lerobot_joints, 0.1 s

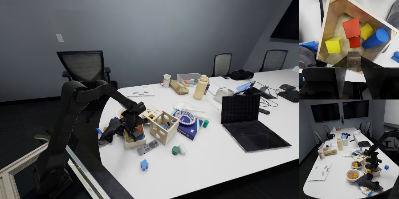R joints -4 127 72 -39 0 10, 352 -21 64, -6 1 -100, -24 -97 1, 25. Camera 88 -341 643, 67 46 -59, 59 -81 3
{"j1.pos": -3.7, "j2.pos": 126.6, "j3.pos": 72.4, "j4.pos": -39.4, "j5.pos": -0.5, "j6.pos": 10.4, "grip.pos": 30}

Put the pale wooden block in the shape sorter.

{"j1.pos": -3.6, "j2.pos": 119.3, "j3.pos": 75.4, "j4.pos": -48.5, "j5.pos": -0.3, "j6.pos": 10.5, "grip.pos": 17}
